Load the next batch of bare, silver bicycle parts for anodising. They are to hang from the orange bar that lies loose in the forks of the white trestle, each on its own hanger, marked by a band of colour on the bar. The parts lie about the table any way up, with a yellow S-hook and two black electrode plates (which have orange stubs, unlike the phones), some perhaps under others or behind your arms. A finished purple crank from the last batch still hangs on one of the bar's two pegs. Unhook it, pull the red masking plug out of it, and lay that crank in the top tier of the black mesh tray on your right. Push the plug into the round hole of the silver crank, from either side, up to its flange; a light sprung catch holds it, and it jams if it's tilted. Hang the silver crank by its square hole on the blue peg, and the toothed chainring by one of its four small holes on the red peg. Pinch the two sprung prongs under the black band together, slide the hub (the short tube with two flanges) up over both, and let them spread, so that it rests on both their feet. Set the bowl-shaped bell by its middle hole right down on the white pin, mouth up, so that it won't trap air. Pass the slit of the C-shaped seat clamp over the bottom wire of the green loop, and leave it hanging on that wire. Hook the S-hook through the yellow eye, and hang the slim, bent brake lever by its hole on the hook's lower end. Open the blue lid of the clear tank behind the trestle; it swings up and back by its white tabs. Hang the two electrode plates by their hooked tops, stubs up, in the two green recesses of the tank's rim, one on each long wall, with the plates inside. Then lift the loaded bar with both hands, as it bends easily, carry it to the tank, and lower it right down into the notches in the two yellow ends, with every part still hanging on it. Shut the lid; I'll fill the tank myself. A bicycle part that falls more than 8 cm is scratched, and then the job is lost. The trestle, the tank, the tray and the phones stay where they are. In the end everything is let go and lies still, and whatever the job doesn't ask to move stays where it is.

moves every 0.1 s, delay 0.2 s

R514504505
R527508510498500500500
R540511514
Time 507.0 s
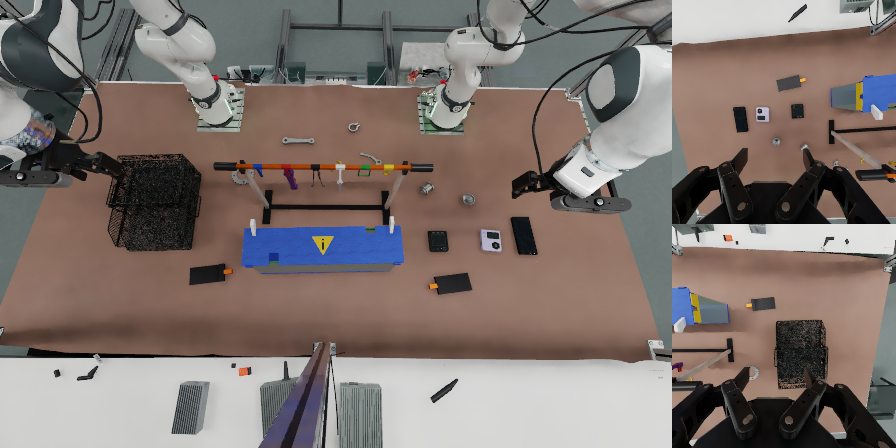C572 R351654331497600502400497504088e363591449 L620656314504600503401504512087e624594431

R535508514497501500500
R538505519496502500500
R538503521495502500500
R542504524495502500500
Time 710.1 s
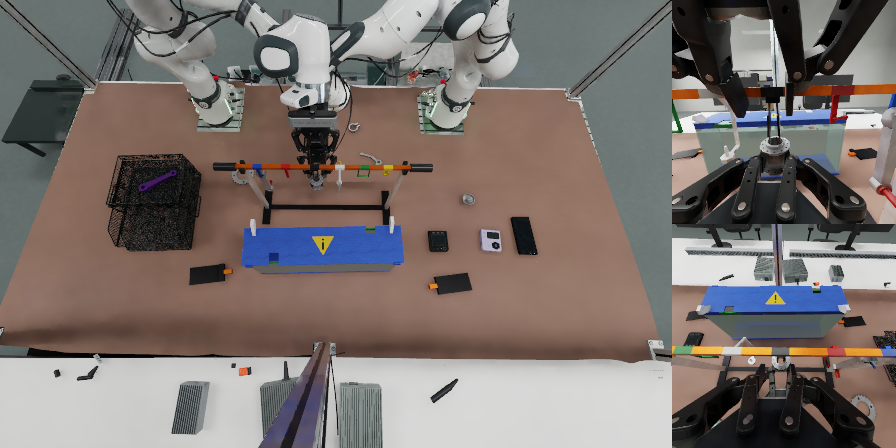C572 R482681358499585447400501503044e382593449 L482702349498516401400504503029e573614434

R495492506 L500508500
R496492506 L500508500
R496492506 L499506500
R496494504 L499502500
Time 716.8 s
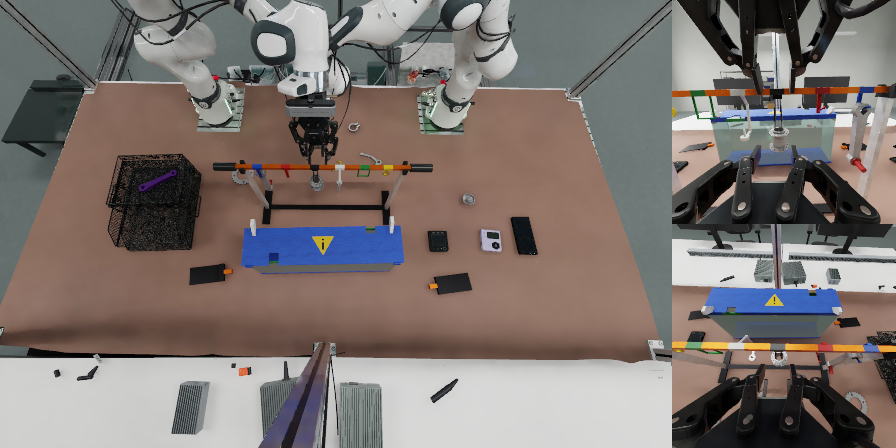C572 R481677361499585447400500502044e381592454 L482702365497516401400504504052e574611440

L503524529514508492500
L507523532516509490500
L508515526514507491500
L511514528515508491500
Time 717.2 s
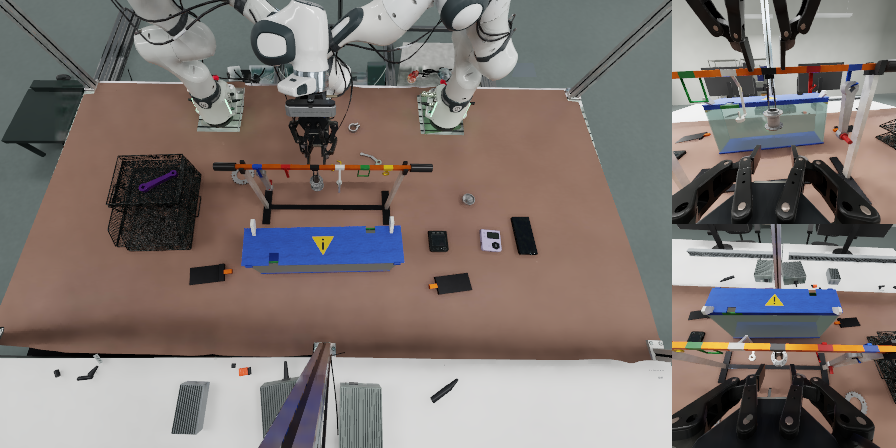C572 R481677361499585447400500502044e381592454 L481712373491530405401508512052e575610440

L513516531516509490500
L512512525513508492500
L514512528514509491500
L516514531516510491500
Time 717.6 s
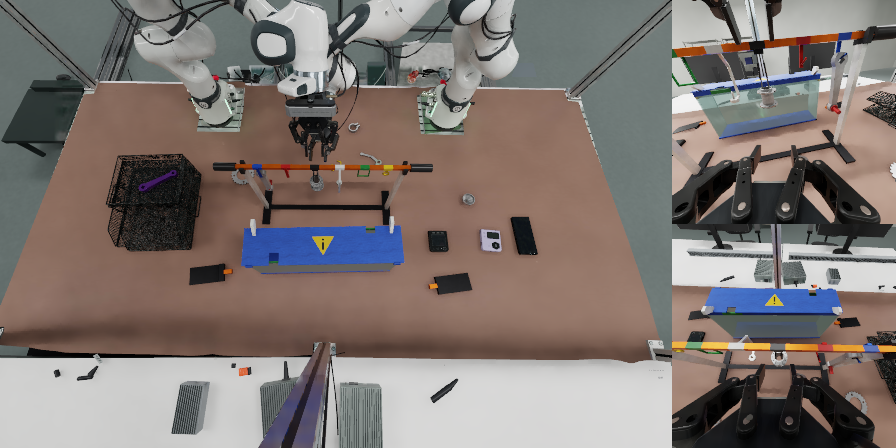C572 R481677361499585447400500502044e381592454 L482718382487545412403513521052e579607440

L518517536519511489500
L521516537520512489500
L523514536520512489500
L524513534520512489500
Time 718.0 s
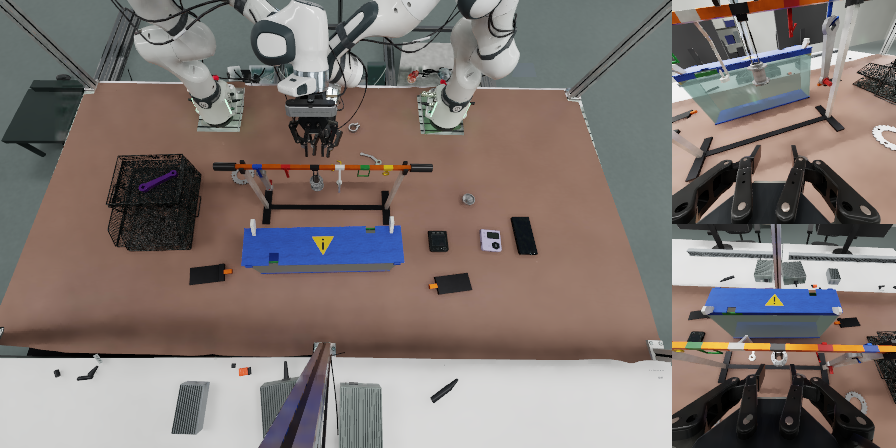C572 R481677361499585447400500502044e381592454 L485726392484562423407516533052e583603441

L524512532519512489505
L524511530519513490505
L524511527520513490505
L524510525520513490500
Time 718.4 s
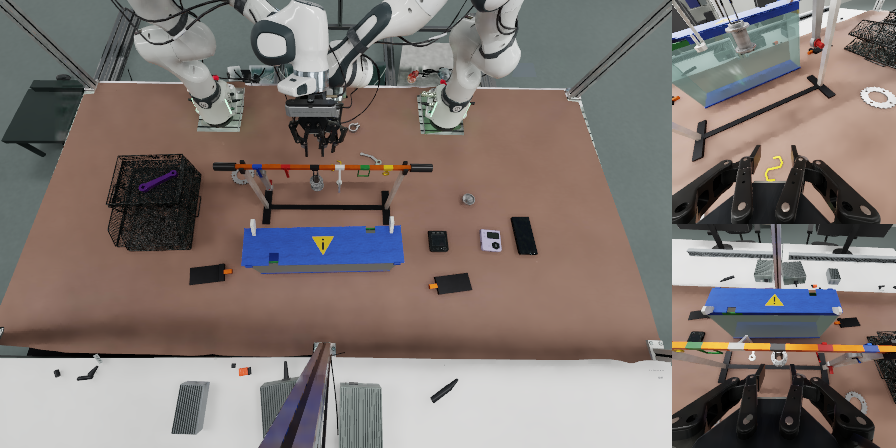C572 R481677361499585447400500502044e381592454 L491732403483578440413517546056e588600441

L524509520520513490500
L523509517519513491500
L521510511519513491500
L519511507519513492500
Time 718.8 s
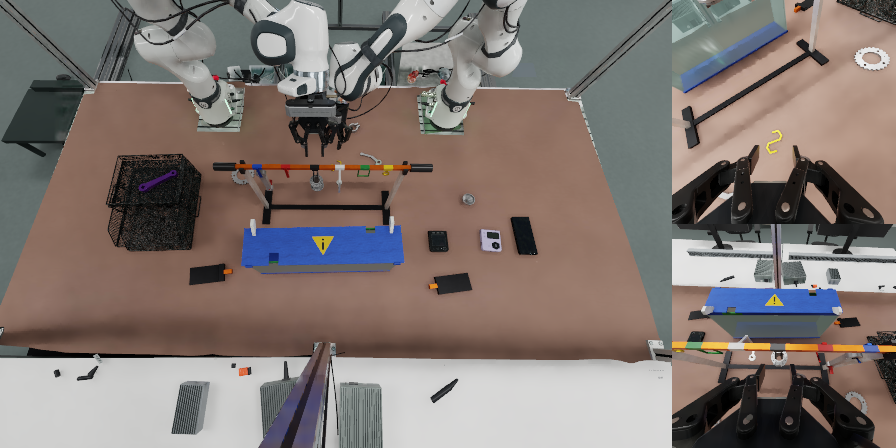C572 R481677361499585447400500502044e381592454 L497737410487591461421514560057e592599439

L516512501519513492500
L512513497519512493500
L506512497515510495500
L501514496512508496500
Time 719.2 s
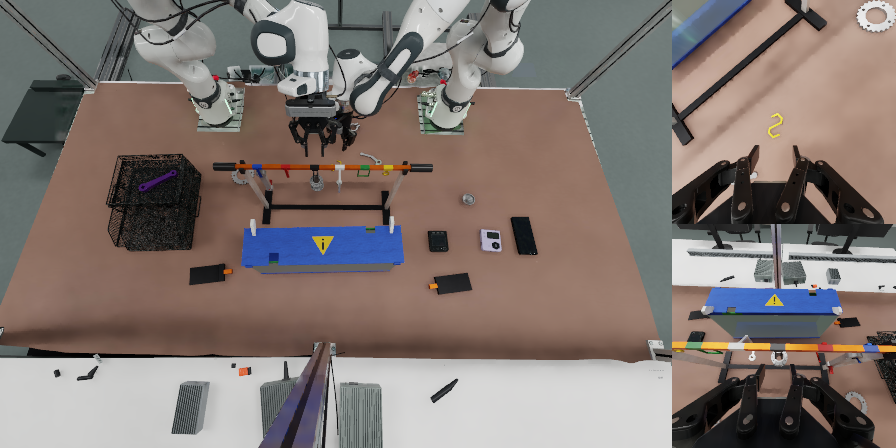C572 R481677361499585447400500502044e381592454 L504740410493598480430509570057e595599436

L497514497510507496500
L494512497510506496500
L493511496509505496500
L492510494509505497500
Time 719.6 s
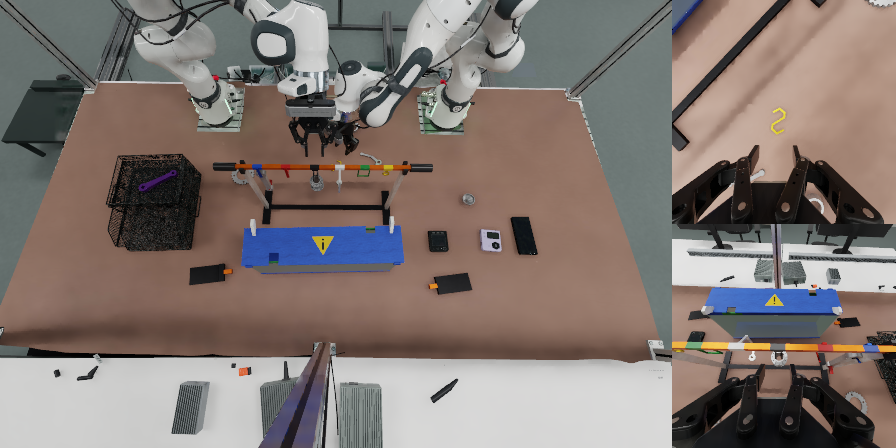C572 R481677361499585447400500502044e381592454 L506743409496599490434505575057e596600431

L493510494509505497500
L493510495508504497500
L493508497506503498500
L493506499505503499500
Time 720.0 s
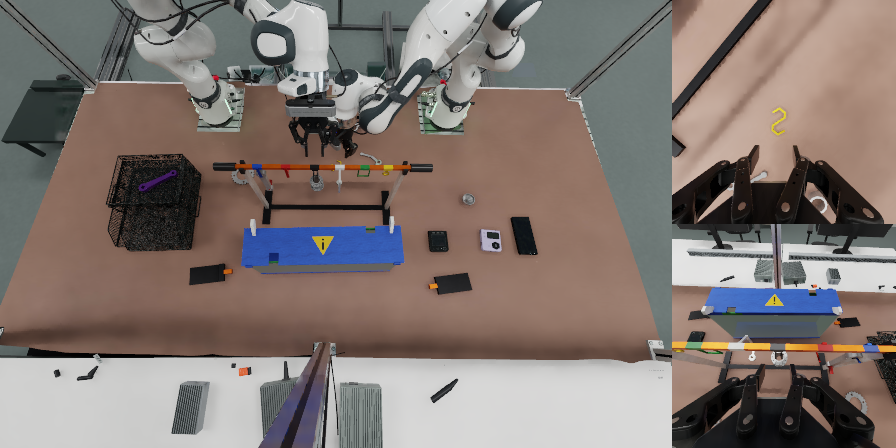C572 R481677361499585447400500502044e381592454 L506745407499600496437503577057e595602427

L493504501504502499500
L494502501503502499500
L495501501503502499500
L495501501503502499500
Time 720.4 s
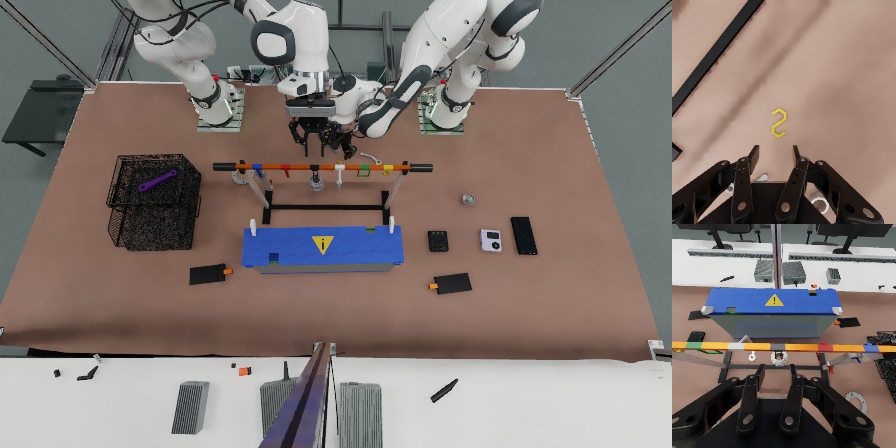C572 R481677361499585447400500502044e381592454 L506746406500600498437502578057e595604424

L495502500503502500500
L496503500
L498503500
hold
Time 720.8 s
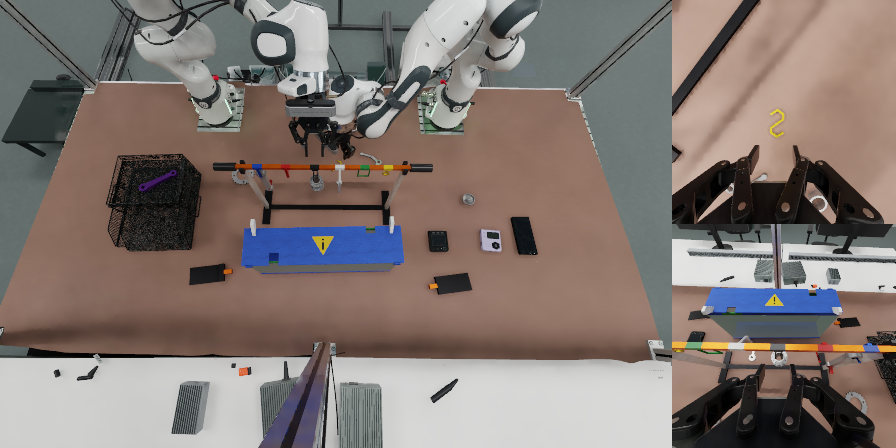C572 R481677361499585447400500502044e381592454 L504746406500600500439500579057e594604423

hold
hold
L501498500
L501498500
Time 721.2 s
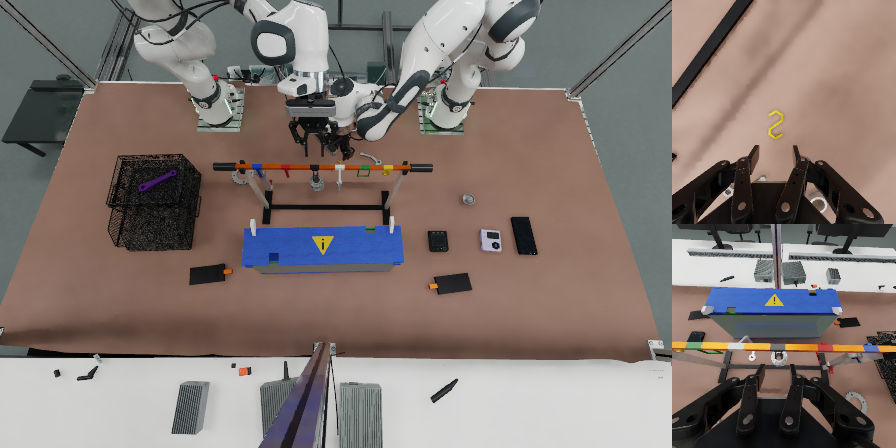C572 R481677361499585447400500502044e381592454 L504747406500600501439499579057e594605422

L502498499
L502498499
L502498499
L502498499
L499508496
L498515494
L496521492
L495526491
L492526492
L490525495499501500485
L490522496499501500485
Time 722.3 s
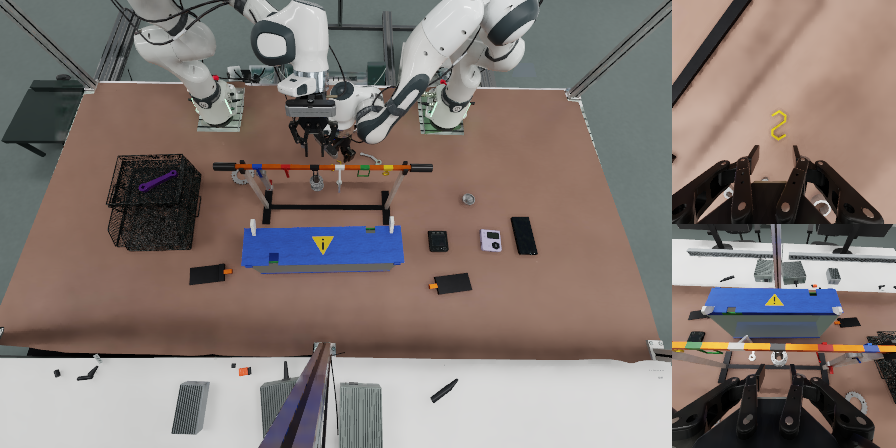C572 R481677361499585447400500502044e381592454 L505750405501600502439499579057e593607420

L491520497498501501486
L492519497
L493519497
L493518497
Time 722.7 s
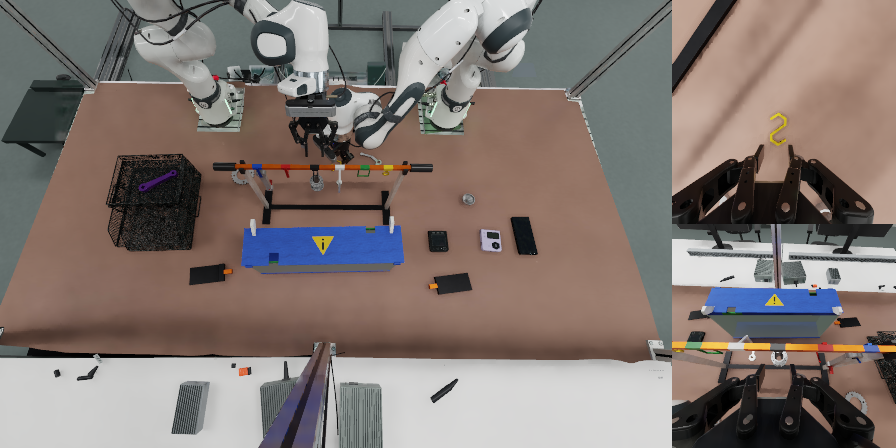C572 R481677361499585447400500502044e381592454 L504754405501600502440499580042e591610418

L493515497
L493513497
L493511497498498501500
L493509497498498501500
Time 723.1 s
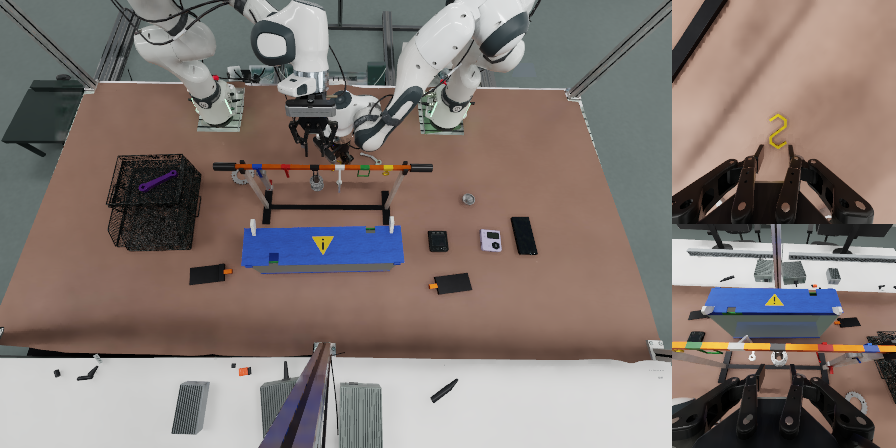C572 R481677361499585447400500502044e381592454 L504756404501600503440499580042e590611417

L493509498497498501500
L494509498497498501500
L495509499
L496506500
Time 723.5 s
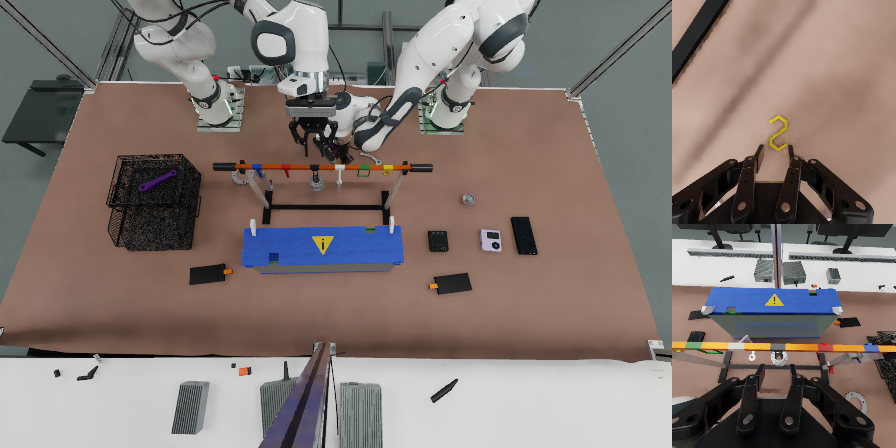C572 R481677361499585447400500502044e381592454 L504757404501600501440500580042e589611417

L498503499
L499500498
L500499498
L501498499
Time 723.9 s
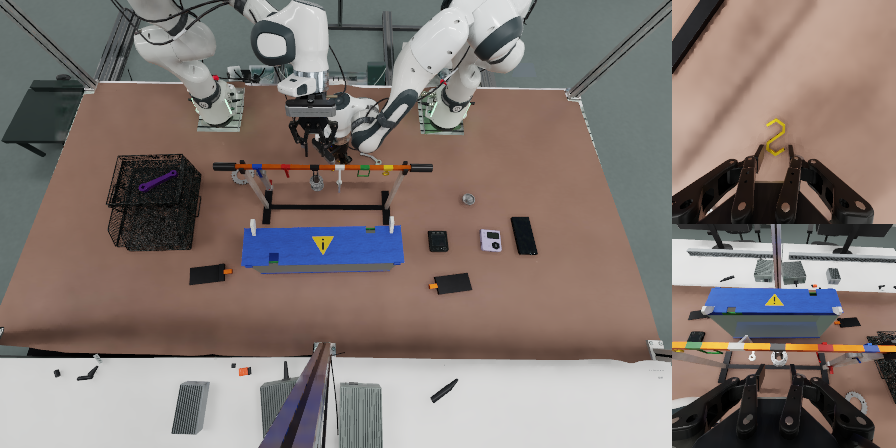C572 R481677361499585447400500502044e381592454 L503759404501600500439500579042e587613417

hold
L501499501
L501499501
L501499501
L501499501
L501499501
L501499501
L501500501
L501502501
L501503501
L501505501
L501505501
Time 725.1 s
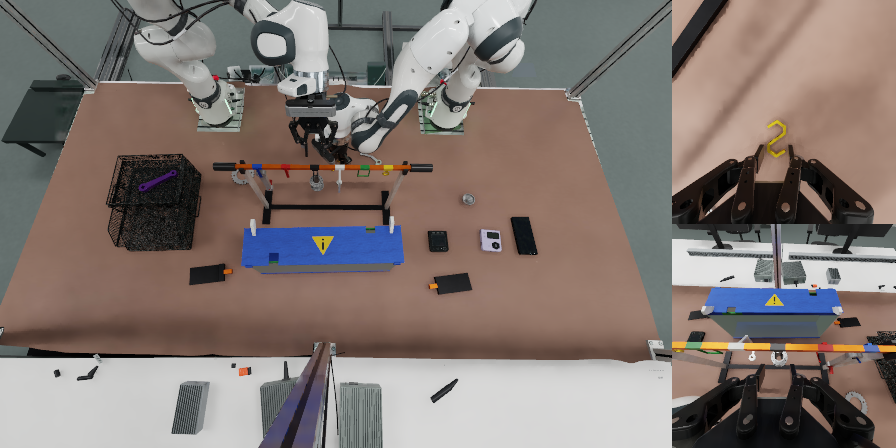C572 R481677361499585447400500502044e381592454 L502759404500600500439500579042e587613416

L501505501
L501505501
L501505501
L501504501
L501503501
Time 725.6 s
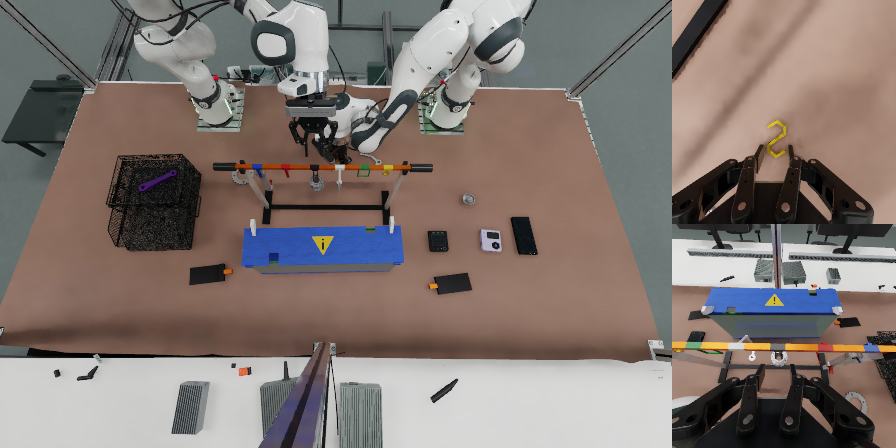C572 R481677361499585447400500502044e381592454 L502759404500600500439501579042e587613416

hold
hold
hold
L500501500
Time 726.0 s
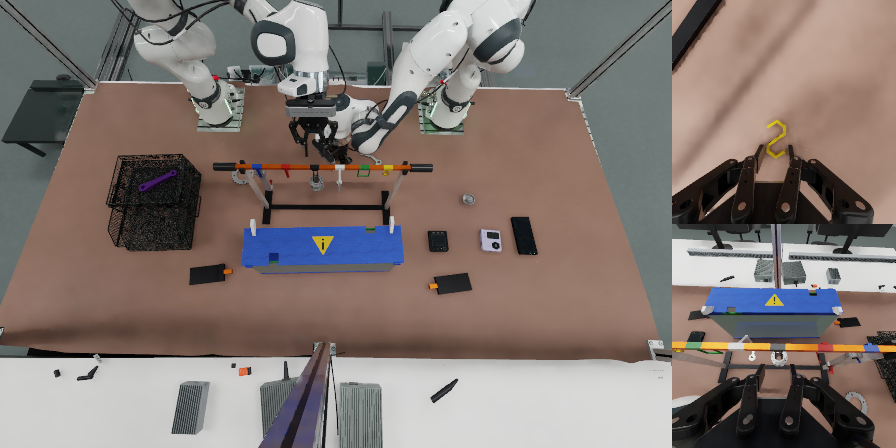C572 R481677361499585447400500502044e381592454 L502760404500600500439500579042e587613416

L500502500
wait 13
L501500500
L501499500
hold
hold
L501499500501500500460
L501499500501500500460
L501499500501500500460
L503500499501500499469
L503500499501500499469
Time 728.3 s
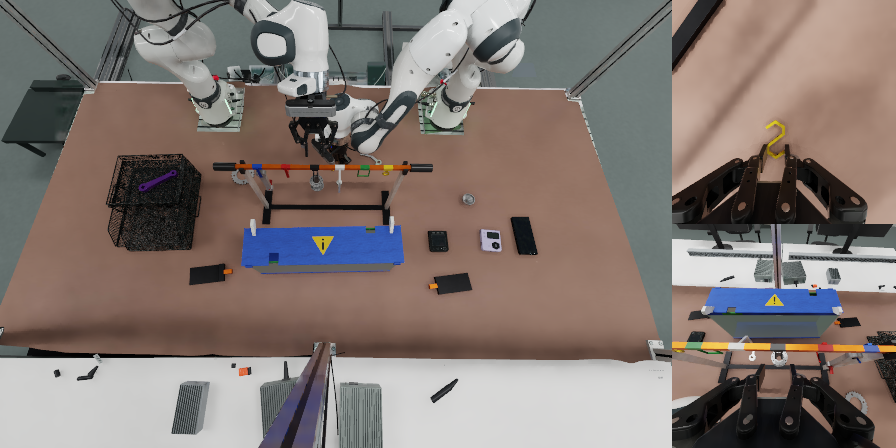C572 R481677361499585447400500502044e381592454 L502760404500600500439500579031e587613416

L503500499501500499469
L503500499
L503500499
L503500499
L503500499
L503500499
L503500499
L503500499
L503500499
L503500499
L503500499
L503500499
L503500499
L503500499
L503500499
L503500499
L503500499
L503500499
L503493499
L503485499
L503470499
L503455499
L504456499
L506463498
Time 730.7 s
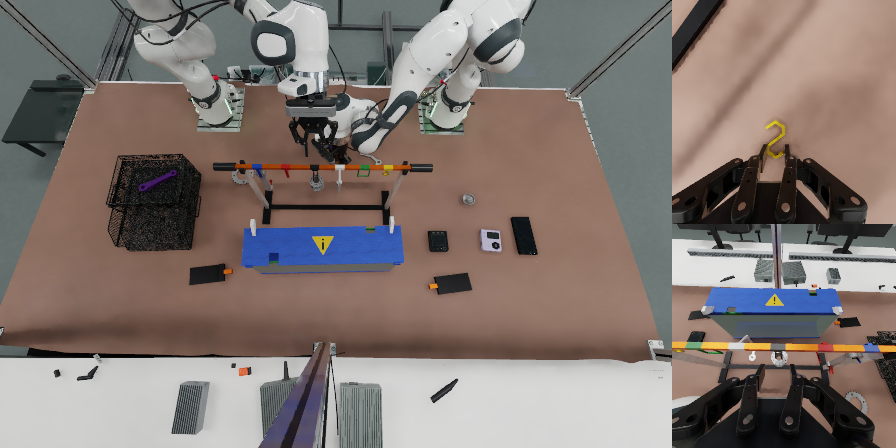C572 R481677361499585447400500502044e381592454 L501758404499600501438499578031e588612417

L508474499499502498490
L509483502500502498490
L509487504501502498490
L507488502
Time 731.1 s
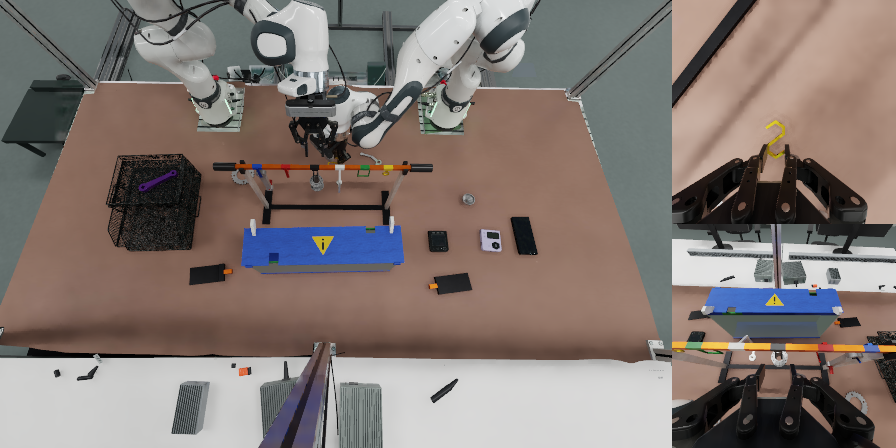C572 R481677361499585447400500502044e381592454 L501752403499600500438500578031e590609419

L505490500
L503493499
L501497499
hold
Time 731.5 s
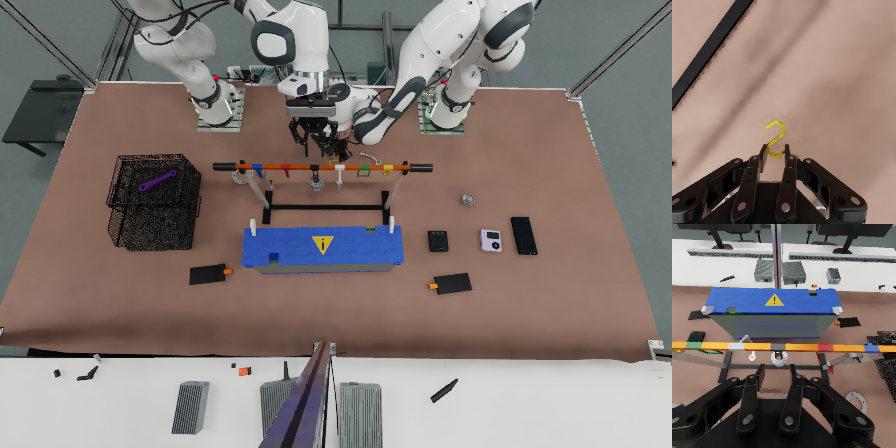C572 R481677361499585447400500502044e381592454 L503749404501600501439500579031e592607420

L498502501
L498502501
L497502500
L497502500
L497502500
L497502500
L497502500
L497502500
L502488500501499506490
L506473500502497511490
L511463499502496515490
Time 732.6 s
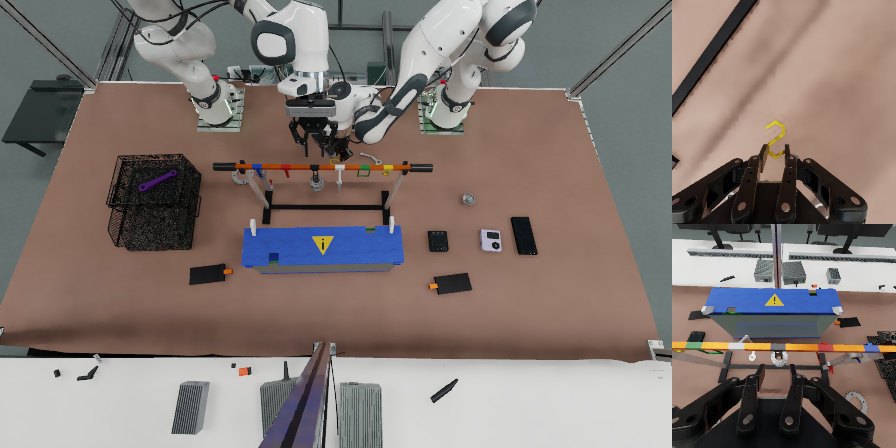C572 R481677361499585447400500502044e381592454 L503748404500600501439500579031e594606421

L521453495500496516490
L528449494498495516490
L531452494496495515490
R506500508503499495500 L530457494495495513490
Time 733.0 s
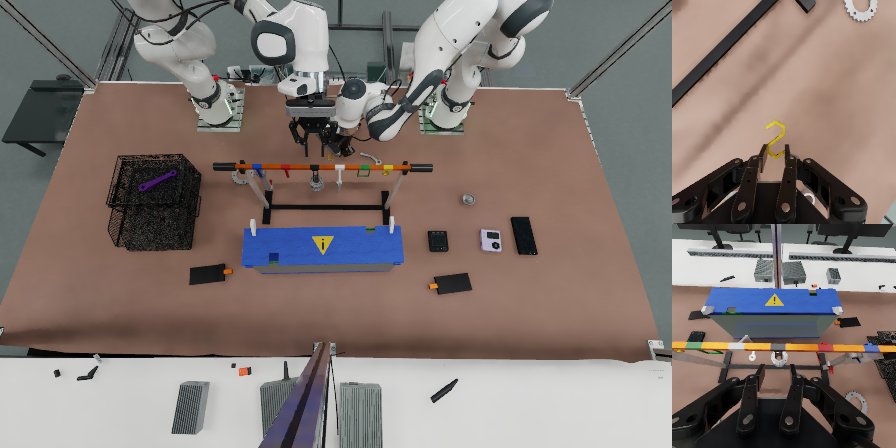C572 R481677361499585447400500502044e381592454 L502737405482598509437482575031e602600426

R506500508503499495500 L530471493493496508490
R510500515507498491500 L530479490493496504490
R506500514506498493500 L524481489492497504490
R506500517506497491500 L522475488493496506490
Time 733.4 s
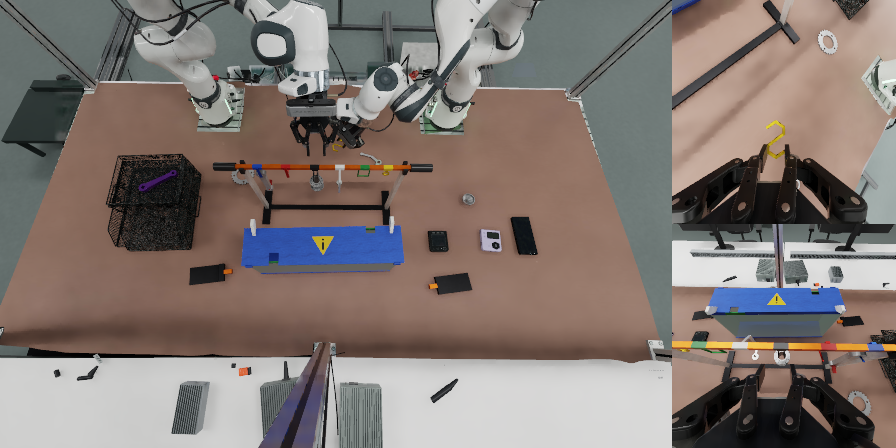C572 R484677362502586449400504502044e381592454 L506725406467594511437469572031e609593443

R506499520507497490500 L521463488493496509490
R507498525508496487500 L520451489494495511490
R505496526507497487500 L519447491495495513490
R504494527507497487500 L520444493496494514490
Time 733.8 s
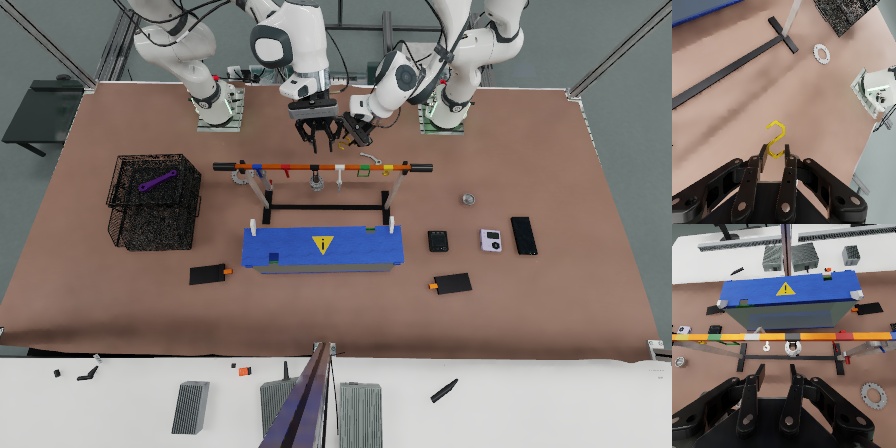C572 R490678367513590458401515501044e381591455 L511719405457590510438462569031e607591464

R503494528506497486500 L521445496497494515490
R502493526506497487500 L522449498498495515490
R502494525505498486482 L522448500499495515490
R502494524506498486482 L523448501500495516490
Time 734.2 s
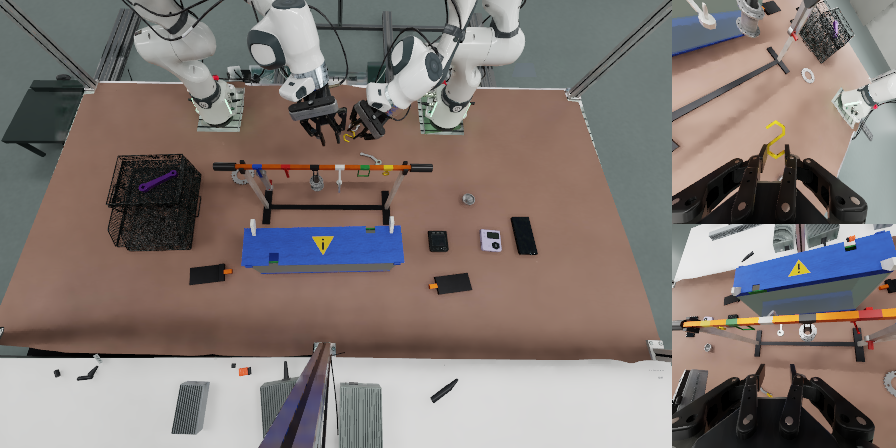C572 R496678375528591469404530499044e381591459 L515704403443582507441453566031e612593482

R502494523505498486483 L522450502500495516490
R504494526507498484500 L518464503500496511490
R507494529508498482500 L513478504499498506490
R501494520505499486500 L508489505499499503490
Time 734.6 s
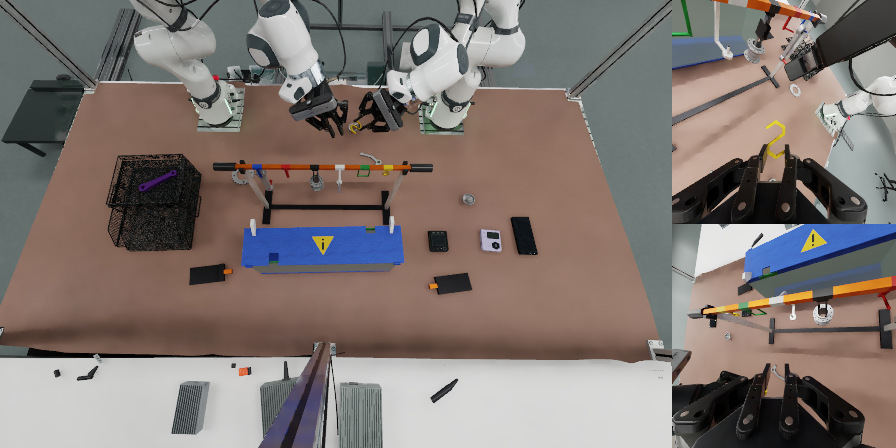C572 R501678383543588479410544500026e380590462 L519691401431572505446443562031e618595492

R499494518504499487500 L505494504
R499493517504500487500 L505495503
R499493517504499487500 L505495502
R495493510501500491500 L505495502
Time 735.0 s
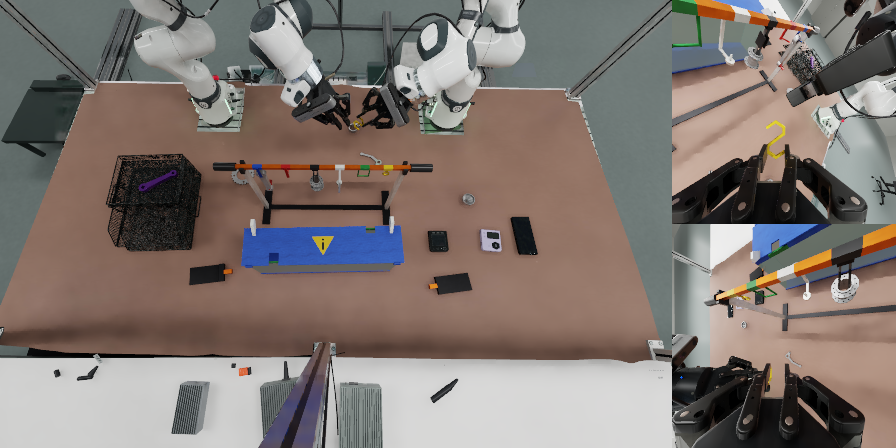C572 R506678390556582490418557503026e380590463 L520689402429571505447443562031e620597496

R493493507500501492500 L504496502
R493493506500502493500 L503498502
R493494506501502492500
R492494505500502493500
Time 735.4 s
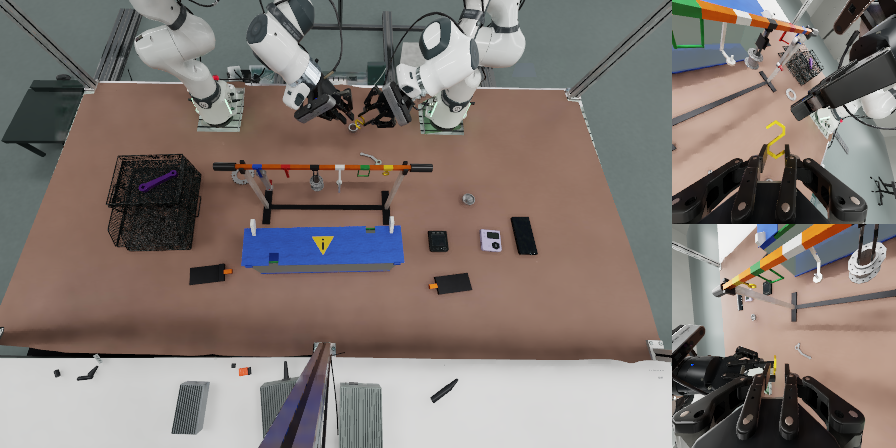C572 R510678395563577496423564504026e379590463 L521688403429570504447442562031e621597497

R492495504500502494500
R492495503500502494500
R492495503500502494500
R491496501499501495500
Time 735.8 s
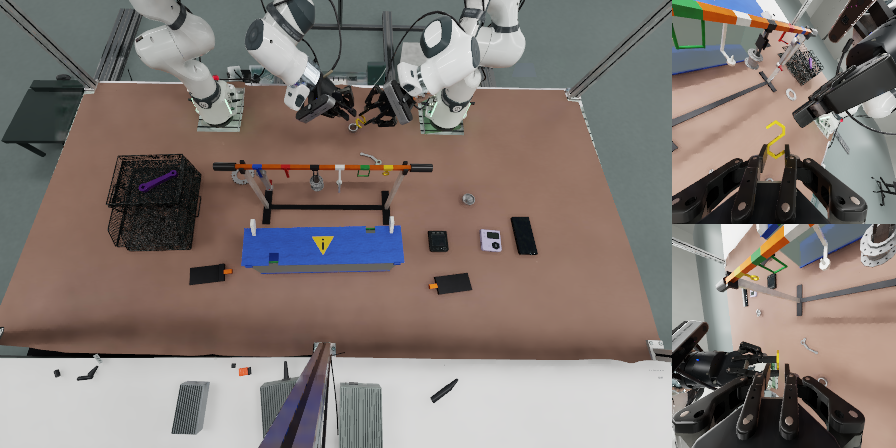C572 R511677398568574499427568506026e379590464 L522688403429570504447443563031e622598498

R489496499498502496500
R488497497498502497500
R488497496497502498500
R487497495497502499500
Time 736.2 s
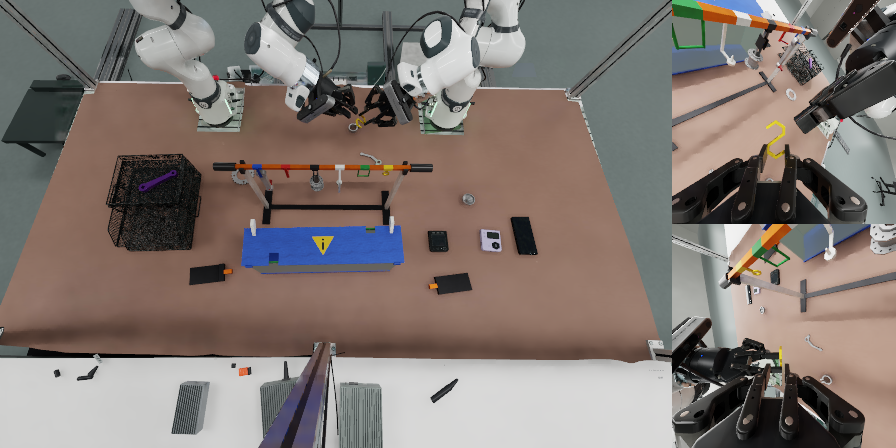C572 R512677399570571501429570507026e379590464 L521688403429570504447443562031e622598498

R487497495497503499500
R488496496497503499500
R490496498498502499500
R493496500
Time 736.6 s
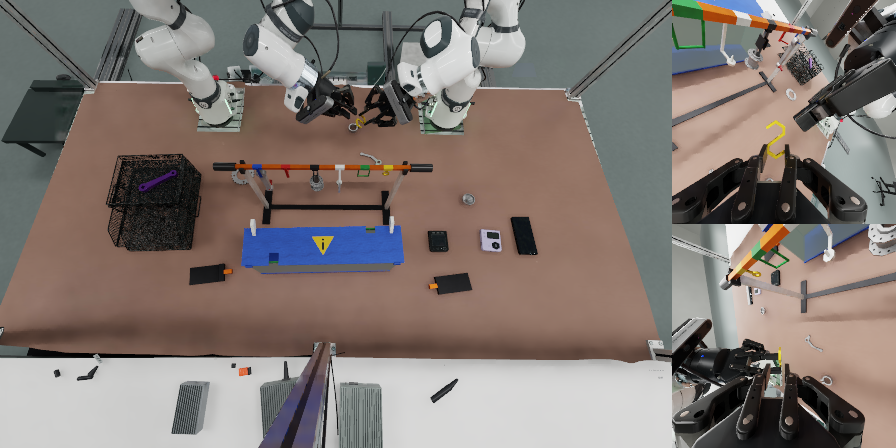C572 R511677398571570499430571507026e379590465 L521688403429570504447443562031e622598498

R496498500
hold
hold
R502502499
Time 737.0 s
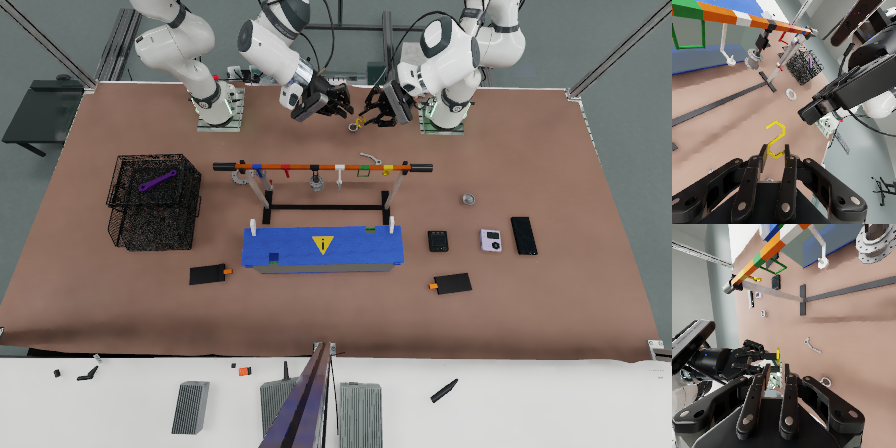C572 R509676399571570497430571507026e377589467 L521688403429570504447443562031e622598498

R503501499
R503501499
R503501499
R503501499
R503501499
R503501499
R503501499
R503501499 L499499499
R503501499 L499499499
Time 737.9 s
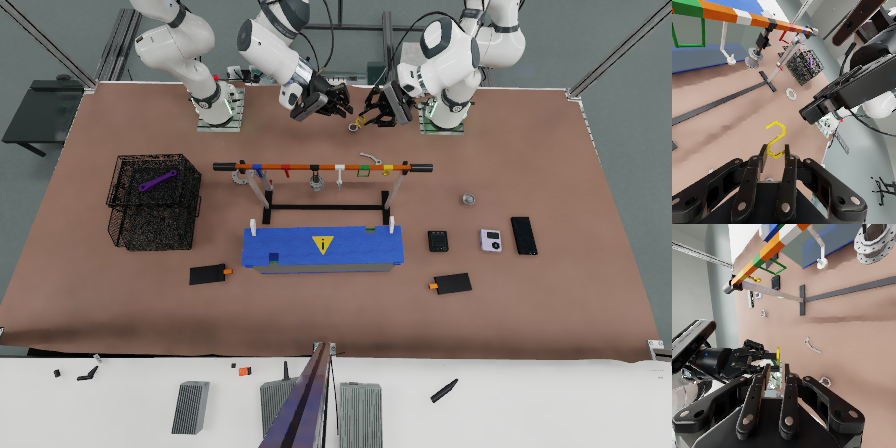C572 R509676399571570497430571507026e377589467 L522689403429570504447442562031e622598498

R503500499 L499499499
R503499499
R502499499
hold
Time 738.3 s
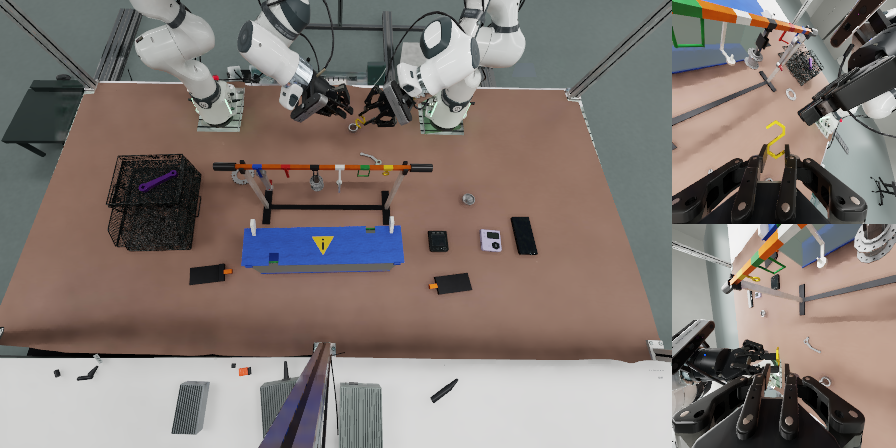C572 R509676398571570498430571507026e378589467 L521688403429570504447442562031e622598497

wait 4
R504504500
R508508499
R512510498
R513511497
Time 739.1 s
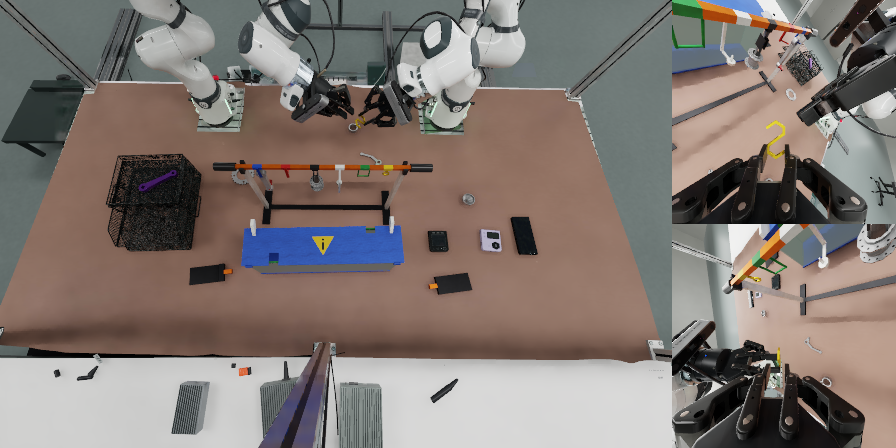C572 R510676398571570498430571507026e378590466 L521688403429570504447442562031e621598497

R513510496
R512510496
R511509497
R510508498
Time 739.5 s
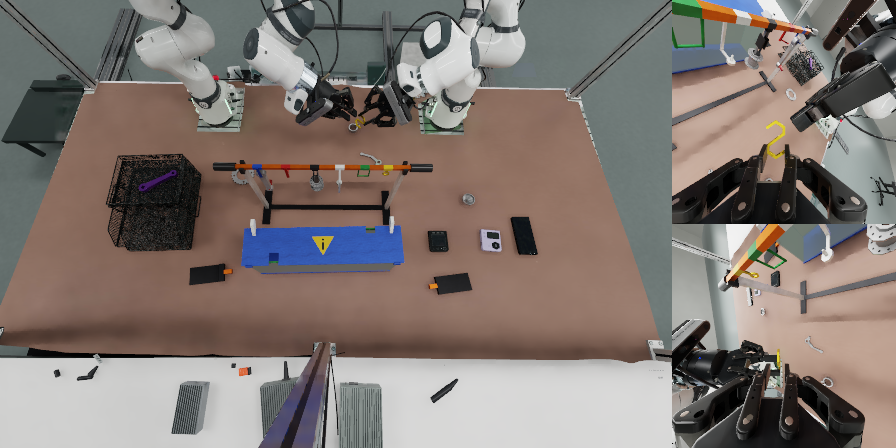C572 R513679398572570500430571508026e380590462 L521688403429570504447442562031e621598497

R509507499
R507505499498501501500
R505503499497501501500
R503502499497501501500
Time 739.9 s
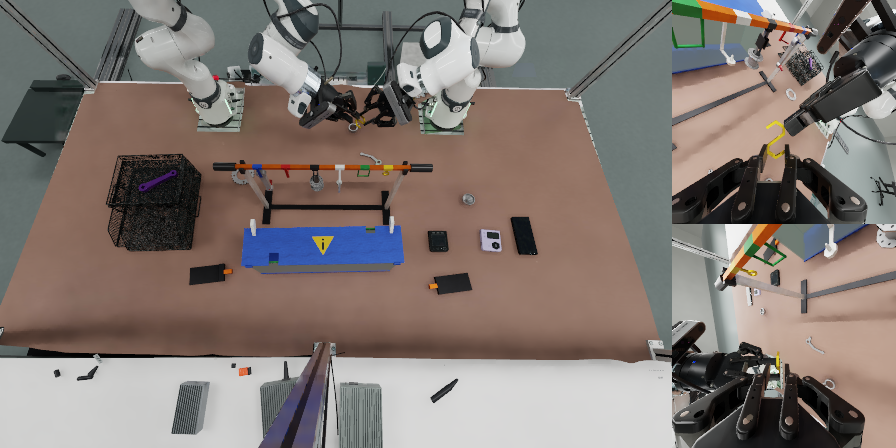C572 R515681398572570500431571508026e382591460 L521688403429570504447442562031e621598497

R503501499497501501500
R502501500498501501500
R502501500498501501500
R502502500
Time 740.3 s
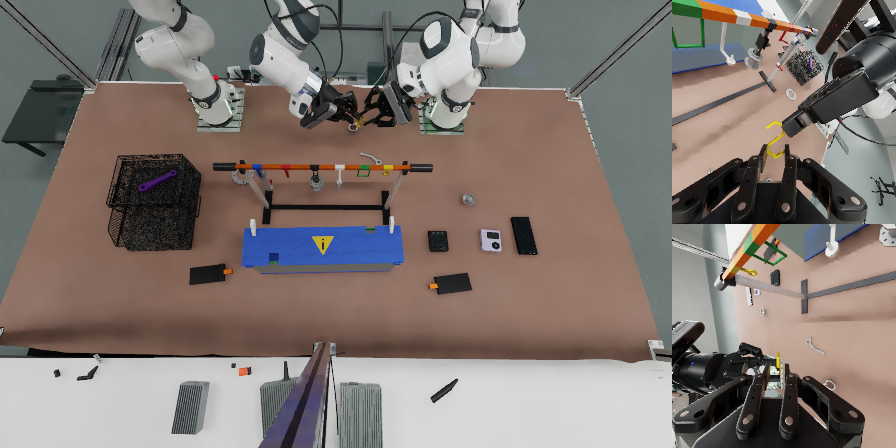C572 R515681397572570499430571507026e382591459 L521688403429570504447442562031e621598497

R502502501
R501501501
hold
hold
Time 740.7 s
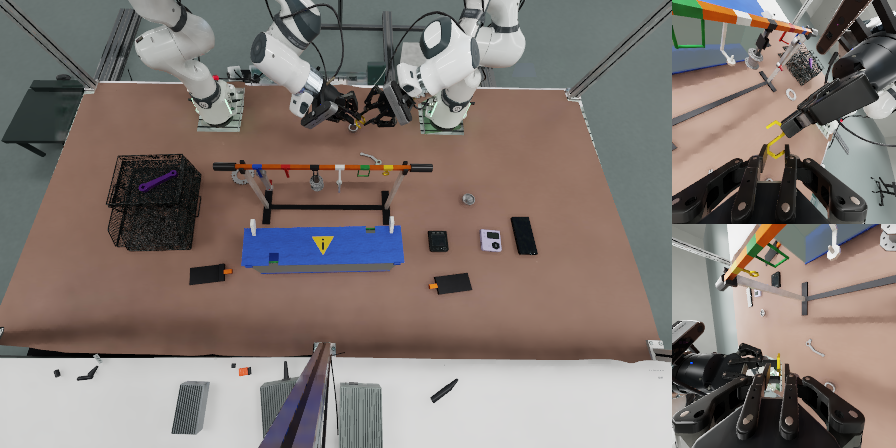C572 R515682397571570498430571506026e382591459 L521688403429570504447442562031e621598497

hold
hold
R501501500
R503503500
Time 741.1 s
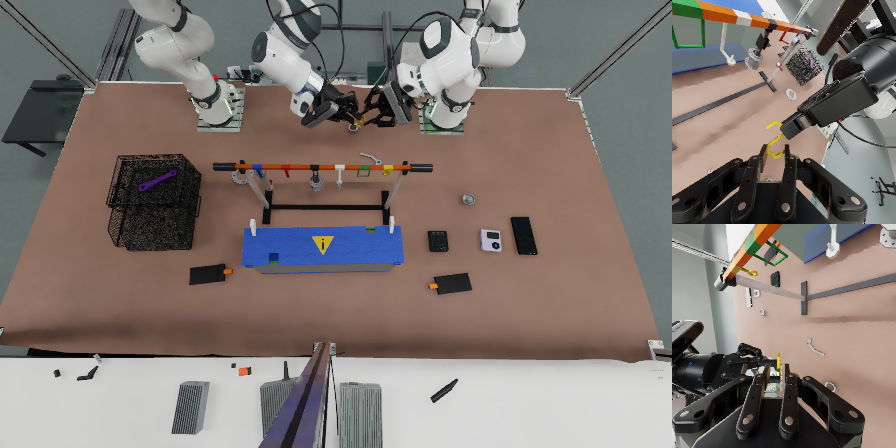C572 R516682398571570498430571507027e383591459 L521688403429570504447442562031e621598497

R503503500
R503503499
R502502499
hold
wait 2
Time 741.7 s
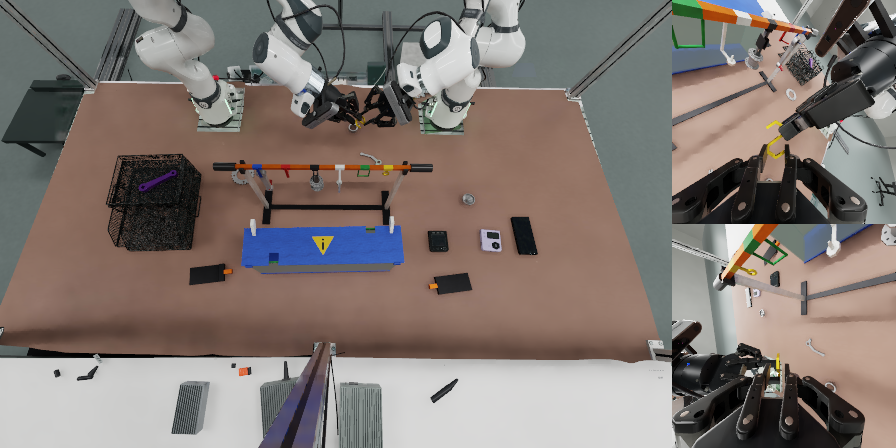C572 R516683398571570498430571507027e383591458 L521688403429570504447442562031e621598497

R501500499500500500473
R500500500500500500473
R500500500500500500474
R500500500500500500490
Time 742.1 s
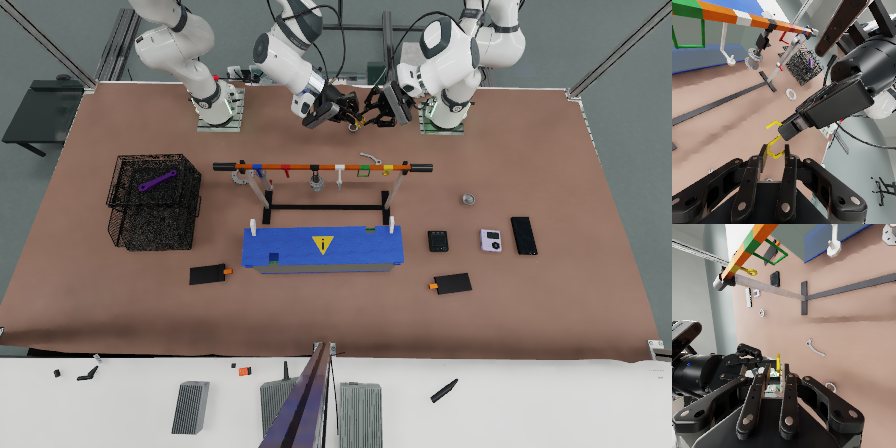C572 R516683397571570498430571507010e383591458 L521688403429570504447442562031e621598497

R501499500500500500495
R501499500500500500495
R501499500500500500495
hold
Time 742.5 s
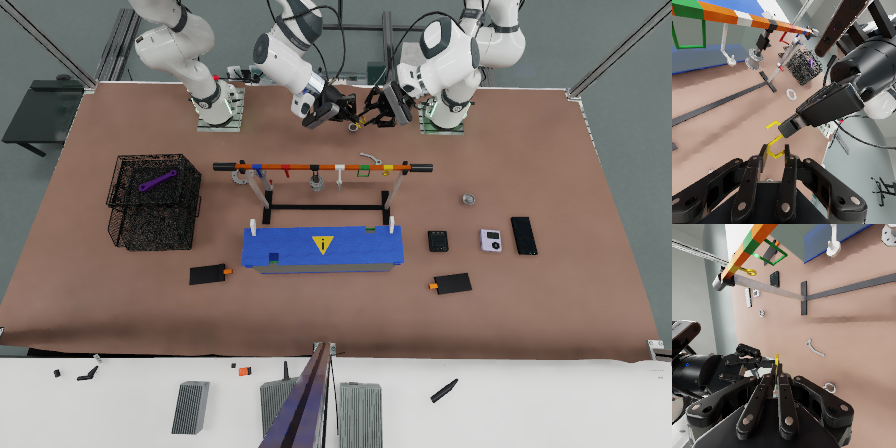C572 R516683397571571498430571507005e383591458 L521688402429570504447442562031e621598497

hold
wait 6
L500500500500500500518
L500500500500500500518
L500500500500500500518
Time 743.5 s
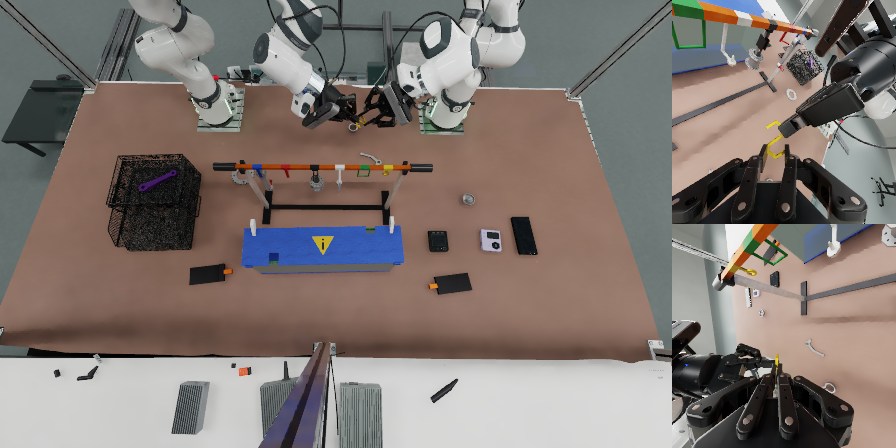C572 R516683397571571498430571507005e383591458 L521688402429570504447442562031e621598497

L500500500500500500512
R497503500
R496505500
R495504500
